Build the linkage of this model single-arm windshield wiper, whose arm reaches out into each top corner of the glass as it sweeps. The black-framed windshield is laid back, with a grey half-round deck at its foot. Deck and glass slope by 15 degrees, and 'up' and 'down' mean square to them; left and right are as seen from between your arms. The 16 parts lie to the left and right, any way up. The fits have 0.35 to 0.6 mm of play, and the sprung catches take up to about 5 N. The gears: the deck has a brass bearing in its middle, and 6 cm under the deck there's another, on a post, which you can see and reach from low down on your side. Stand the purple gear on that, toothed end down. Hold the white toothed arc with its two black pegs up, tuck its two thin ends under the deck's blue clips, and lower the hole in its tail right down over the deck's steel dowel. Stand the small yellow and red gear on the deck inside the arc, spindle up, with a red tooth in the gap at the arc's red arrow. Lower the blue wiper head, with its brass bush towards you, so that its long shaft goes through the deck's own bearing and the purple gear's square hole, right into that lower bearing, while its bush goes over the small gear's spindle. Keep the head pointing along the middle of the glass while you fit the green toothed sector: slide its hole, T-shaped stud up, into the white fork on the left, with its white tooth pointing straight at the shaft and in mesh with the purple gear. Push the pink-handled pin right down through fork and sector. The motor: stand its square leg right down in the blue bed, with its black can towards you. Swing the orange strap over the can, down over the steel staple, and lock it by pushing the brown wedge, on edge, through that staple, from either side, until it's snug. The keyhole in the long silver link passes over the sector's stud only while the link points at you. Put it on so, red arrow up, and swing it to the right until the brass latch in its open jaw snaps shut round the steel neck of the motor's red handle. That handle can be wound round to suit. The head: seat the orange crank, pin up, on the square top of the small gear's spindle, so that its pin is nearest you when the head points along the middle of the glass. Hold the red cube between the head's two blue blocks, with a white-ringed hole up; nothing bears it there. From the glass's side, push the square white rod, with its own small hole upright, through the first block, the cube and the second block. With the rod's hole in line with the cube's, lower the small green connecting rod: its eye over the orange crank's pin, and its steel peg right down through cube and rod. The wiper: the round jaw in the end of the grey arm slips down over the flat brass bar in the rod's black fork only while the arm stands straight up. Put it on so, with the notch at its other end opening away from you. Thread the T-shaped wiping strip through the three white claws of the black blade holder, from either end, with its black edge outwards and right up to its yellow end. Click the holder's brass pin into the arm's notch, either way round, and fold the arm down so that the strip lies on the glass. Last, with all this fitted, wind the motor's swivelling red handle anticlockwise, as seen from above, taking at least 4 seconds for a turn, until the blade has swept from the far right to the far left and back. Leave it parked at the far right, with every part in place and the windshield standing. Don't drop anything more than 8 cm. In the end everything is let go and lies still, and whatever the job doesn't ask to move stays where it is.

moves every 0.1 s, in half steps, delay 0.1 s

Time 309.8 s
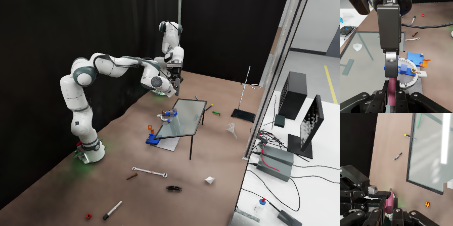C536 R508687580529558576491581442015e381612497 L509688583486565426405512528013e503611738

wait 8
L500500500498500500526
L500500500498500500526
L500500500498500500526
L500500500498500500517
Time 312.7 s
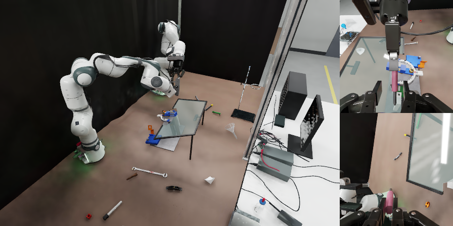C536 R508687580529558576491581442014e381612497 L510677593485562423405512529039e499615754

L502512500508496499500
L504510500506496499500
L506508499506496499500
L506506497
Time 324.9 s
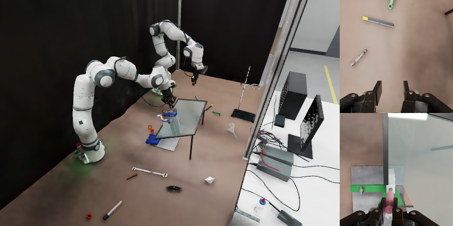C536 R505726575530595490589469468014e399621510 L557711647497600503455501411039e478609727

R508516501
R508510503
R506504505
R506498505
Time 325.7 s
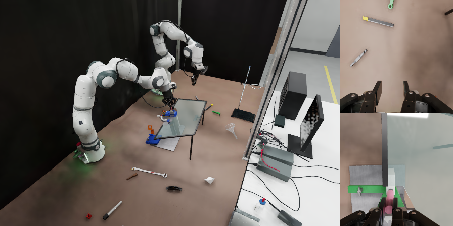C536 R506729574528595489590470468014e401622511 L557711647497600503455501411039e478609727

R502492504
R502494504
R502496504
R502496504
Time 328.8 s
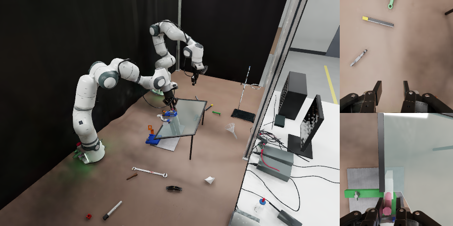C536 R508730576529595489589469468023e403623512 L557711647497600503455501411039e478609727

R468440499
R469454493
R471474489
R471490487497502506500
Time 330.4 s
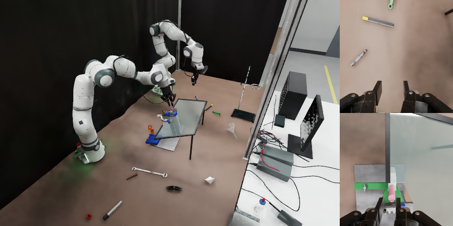C536 R504722576528595488590469468023e398620510 L557711647497600503455501411039e478609727

R504502502
R504502502
R504502504
R504502504
R504502504
R504502504
R504502504
R504502502
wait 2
R496490474502504500539
R493478447502508502539
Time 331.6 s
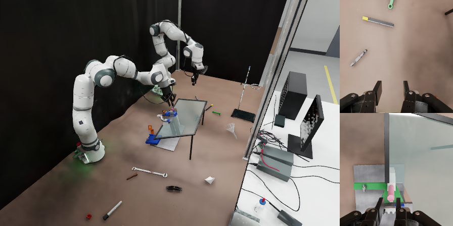C536 R504722576528595488590469468024e398620510 L557711647497600503455501411039e478609727

R487468420502510502538
R483466426502508500526
R473460417502510500514
R466458413502510500500
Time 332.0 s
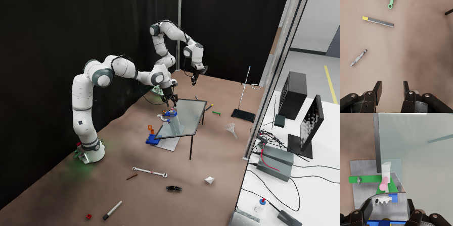C536 R505720568526596488588471463061e396619508 L557711647497600503455501411039e478609727

R463458404502510500500
R467466421500508500500
R466466416500508500500
R466468414502510500500
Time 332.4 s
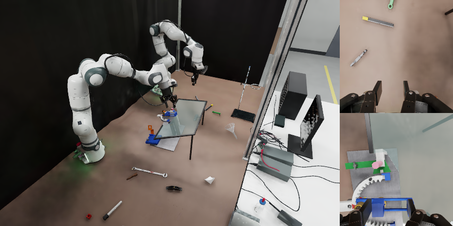C536 R503715558525596488587472459062e390615503 L557711647497600503455501411039e478609727

R465466404502510500500
R469472421500508500500
R468474417500510500500
R464476414502510500500
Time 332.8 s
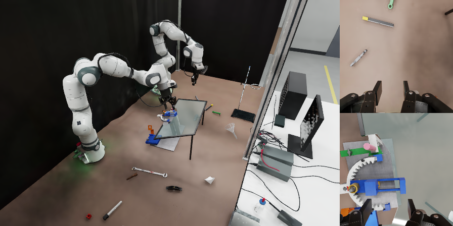C536 R502711546524596488585473454062e384613499 L557711647497600503455501411039e478609727

R463478402502512500500
R467482419500510500500
R466484416500510500500
R464486416502510500500
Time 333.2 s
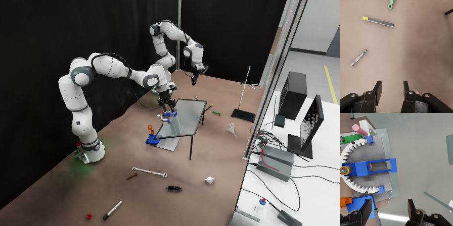C536 R500709535523597488582474449062e379611496 L557711647497600503455501411039e478609727

R462488406502512500500
R467488423502510500500
R467492419502510500500
R466494416502510500500
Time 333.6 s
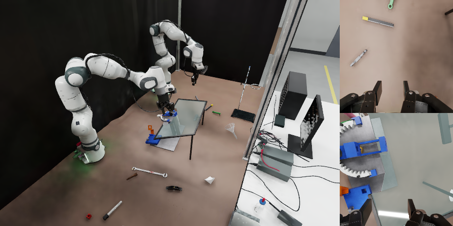C536 R498708523521597488579476444062e374610494 L557711647497600503455501411039e478609727

R464496406502512500500
R469496425502510498500
R467498423502510498500
R465500420502510498500
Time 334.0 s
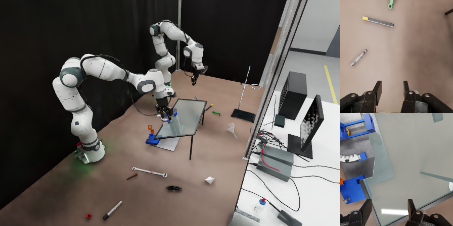C536 R496708512520597488576477440062e370609491 L557711647497600503455501411039e478609727

R462502410504512500500
R467500427502510500500
R467502425502510500500
R467504423502512498500
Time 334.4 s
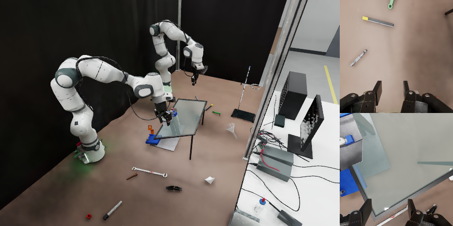C536 R493709500518598488573479435062e367609490 L557711647497600503455501411039e478609727

R464508414504512498500
R468504431502510498500
R466506429502510500500
R465506426502512500500
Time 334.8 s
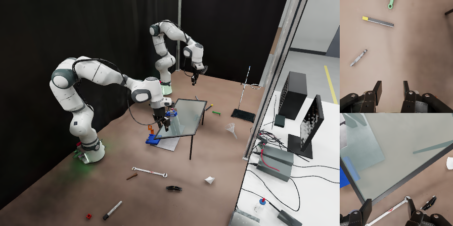C536 R491711488517598489569480430062e366609488 L557711647497600503455501411039e478609727

R464510416504512500500
R468506435502510500500
R466508433502510498500
R464510430502510498500
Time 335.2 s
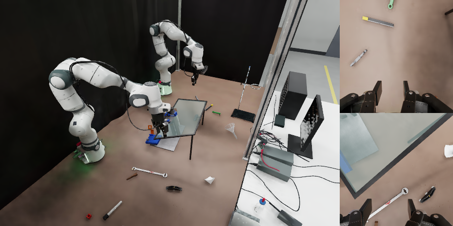C536 R489713477516598489565482426062e365609487 L557711647497600503455501411039e478609727

R461512420504512500500
R466508437502510500500
R466508435502510500500
R466512433502510498500
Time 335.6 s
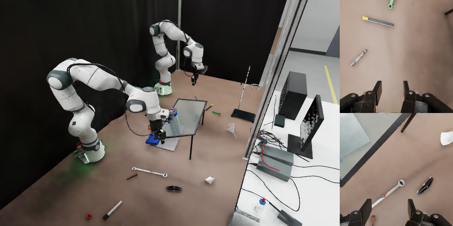C536 R486715465514598489560483422062e364609485 L557711647497600503455501411039e478609727

R465516422504512500500
R469512439504510500500
R470514435502510500500
R472518431502510500500
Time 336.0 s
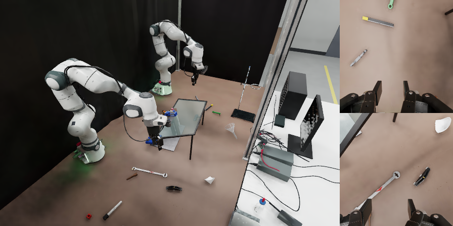C536 R482717455513599490556484418062e364609484 L557711647497600503455501411039e478609727

R469524423502512500500
R476520438502510500500
R476522436502510502500
R476524432504510502500
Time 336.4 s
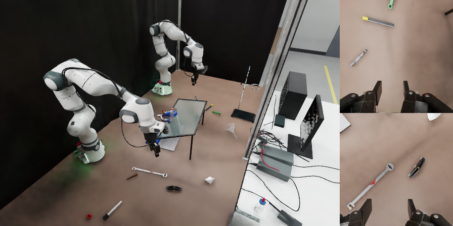C536 R479720444513599491551485415062e364609483 L557711647497600503455501411039e478609727

R475526421504512502500
R480522436502510502500
R480520430502510502500
R483520428502512502500
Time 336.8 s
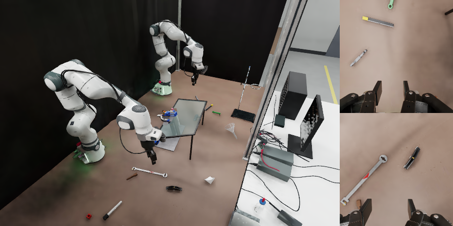C536 R475723433512599492546487412062e366609481 L557711647497600503455501411039e478609727

R481522418502514502500
R486518432502510502500
R484520430502510504500
R483520426502510504500
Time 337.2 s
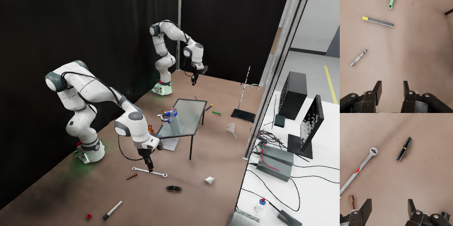C536 R472726423511599493540489409062e370610480 L557711647497600503455501411039e478609727

R480522416504512504500
R484518432502510502500
R483520428502510504500
R483522426502512504500
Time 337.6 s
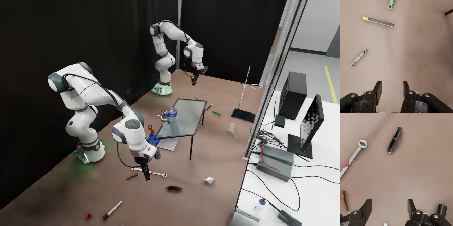C536 R469729412510599494535490407062e374611478 L557711647497600503455501411039e478609727

R479524418504514504500
R482520432502510504500
R480522430504510504500
R481524428504512504500
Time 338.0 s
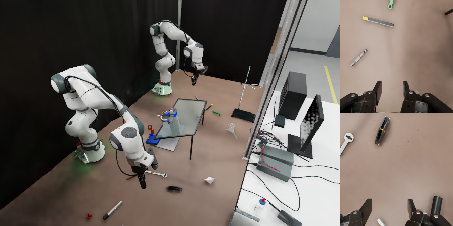C536 R465732401509599494529492405062e379612475 L557711647497600503455501411039e478609727

R477528418504512504500
R480522434504510504500
R478526432504510504500
R478528430506512505500
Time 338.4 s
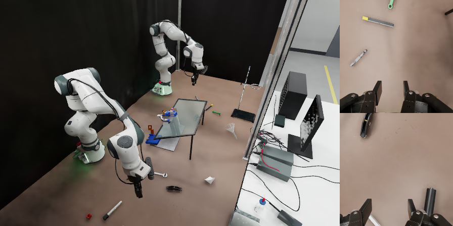C536 R462735391508599495523493403062e385614472 L557711647497600503455501411039e478609727

R475530421506514505500
R478524438505510507500
R478528436505510507500
R478532434508512505500
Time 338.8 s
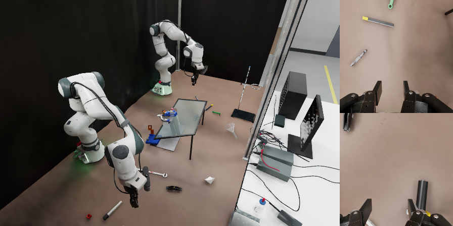C536 R459738380507600495517494402062e390617468 L557711647497600503455501411039e478609727

R475536423508514505500
R479530440506510505500
R478532436506510505500
R480536436508512505500
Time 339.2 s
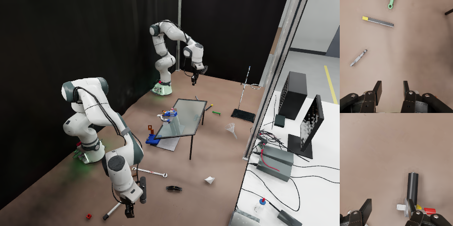C536 R455743370506600496511495401062e396621463 L557711647497600503455501411039e478609727

R479540428510514505500
R483532442508510505500
R487544449508508503500
R494550461506506503500
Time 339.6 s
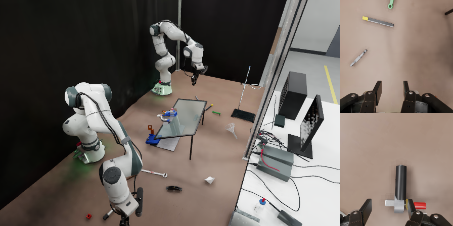C536 R451747360505600497504497400062e401626457 L557711647497600503455501411039e478609727

R497552470508506503500
R496546476506504503500
R499540486506502501500
R503536494
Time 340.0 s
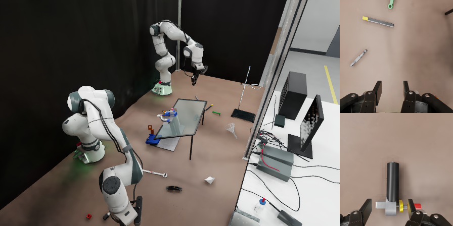C536 R450754355503600498502498400062e404631453 L557711647497600503455501411039e478609727

R504530498
R504526500
R504524500
R504524500
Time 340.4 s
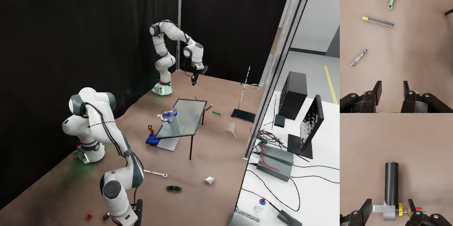C536 R450758354503600499501499400062e406634451 L557711647497600503455501411039e478609727

R502526500
R502524498
R502518498
R502512498
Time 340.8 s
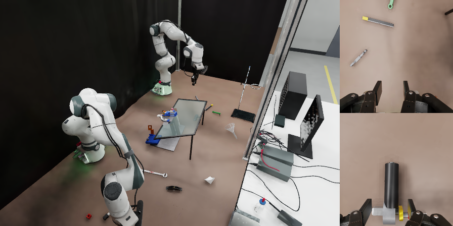C536 R450761354503600499501499400062e407635450 L557711647497600503455501411039e478609727

R502508500
R502506500
R500504500
hold
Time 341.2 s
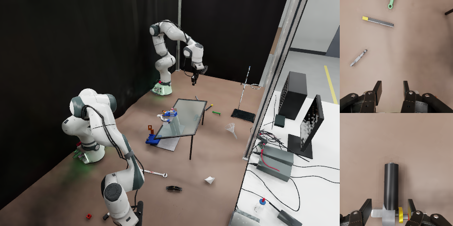C536 R451762354504600500501500400062e407635449 L557711647497600503455501411039e478609727

hold
hold
hold
hold
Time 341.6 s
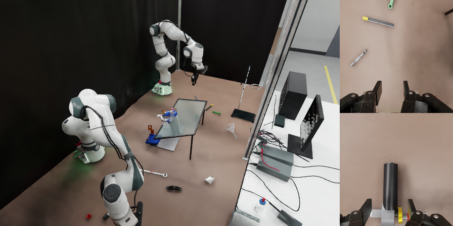C536 R450762354504600500501500400062e407636448 L557711647497600503455501411039e478609727

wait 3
R502516502
R502530504
R502530502
R502530498
R503526494
R503522492
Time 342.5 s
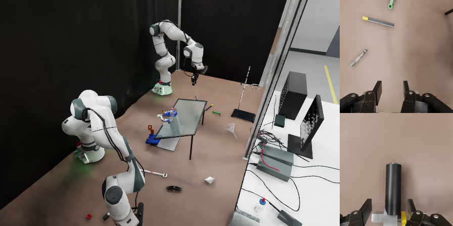C536 R451766355503600502501502400062e408637448 L557711647497600503455501411039e478609727

R503522492
R503520492
R503520492
R503516494
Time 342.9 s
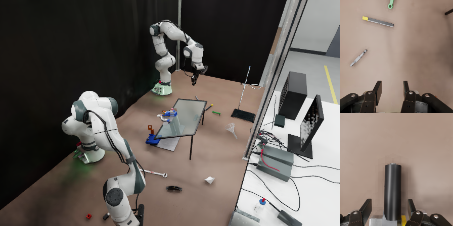C536 R451769355503600502501502400062e409639447 L557711647497600503455501411039e478609727

R503516494
R503518494
R503516494
R501510492
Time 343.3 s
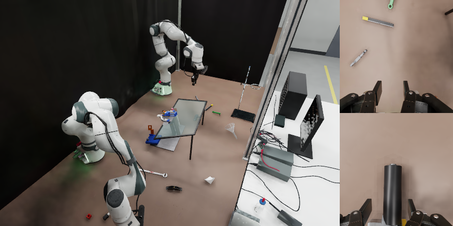C536 R451772355503600502501502400062e409640446 L557711647497600503455501411039e478609727

R501506492
R501502492
R503500494
R503500494
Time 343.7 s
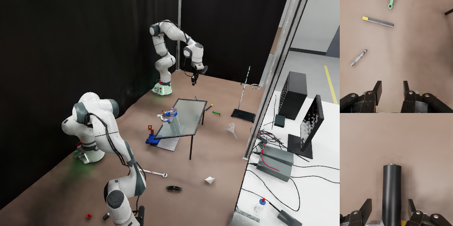C536 R451773355503600501501501400062e410641445 L557711647497600503455501411039e478609727

hold
hold
hold
hold
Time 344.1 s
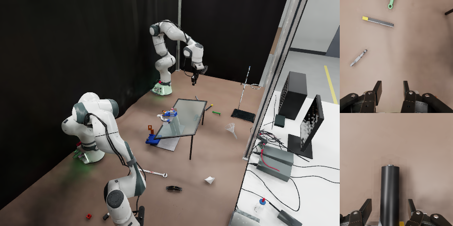C536 R451773354504600500501500400062e410641445 L557711647497600503455501411039e478609727

R498500502500500500460
R498500502500500500460
R498500502500500500460
R498500502500500500460
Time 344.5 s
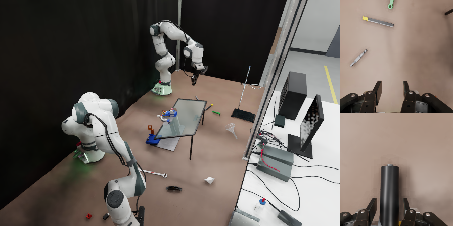C536 R451773354504600500501500400039e410641445 L557711647497600503455501411039e478609727

R498500502500500500468
R498500502500500500469
R498500502500500500469
hold
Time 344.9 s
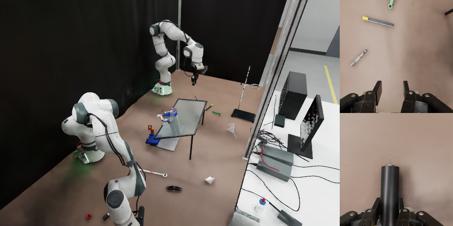C536 R451773354504600500501500400032e410641445 L557711647497600503455501411039e478609727

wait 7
R500480504 L486488475496500504526
R499460506 L473478449489502507526
R501440508 L461470424485502509526
R501438508 L462474434487502509513
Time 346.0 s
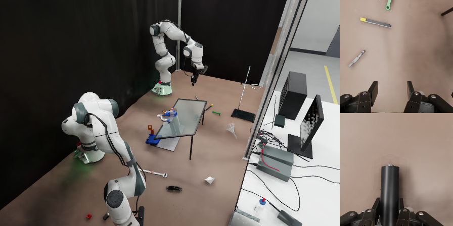C536 R451772354504600500501500400032e409640445 L556710644497600501454499411058e478609728

R506424527500490498490 L460474430487502511500
R508418545502484496490 L455474426485500515500
R510410561502478496490 L449470417482502516500
R507424557502482498490 L458478432487502513500
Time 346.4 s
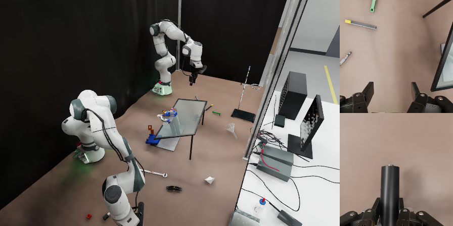C536 R453765356508600500505499400032e406636448 L551705634493600493452491412065e479609728

R510426567502478496490 L458476432487502513500
R513428576503474494490 L452474427487502515500
R514426584503470494490 L447470419483504514500
R512434569502474496490 L456476432487504513500
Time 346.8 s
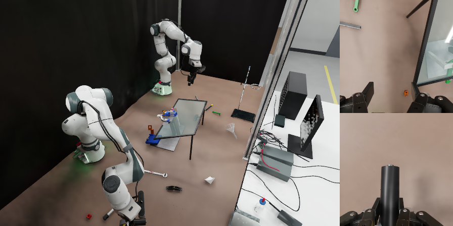C536 R456757364512599502516500401032e402629453 L546701624489598487452483414065e481609727

R512434571503474494490 L454474430485504513500
R513434576503472494490 L453472425483504512500
R516432584503470492490 L447468417481504514500
R513442572503476494490 L458474430485504511500
